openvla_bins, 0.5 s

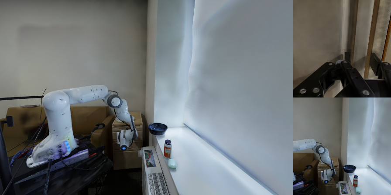R -242 422 1216, -10 -15 98, 1 -99 -14, 40. Camera 702, 2 -99 -13

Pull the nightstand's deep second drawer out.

128 128 128 128 128 128 115
